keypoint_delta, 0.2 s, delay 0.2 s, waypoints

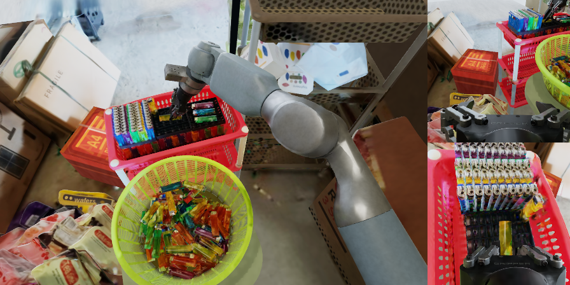R -153 718 599, -44 89 10, -13 -17 98, 21. L -418 658 39, 4 59 81, 100 2 -7, 104. Camera 1378, 0 83 56, 100 0 0

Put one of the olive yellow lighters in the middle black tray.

R500500500502502490500498509
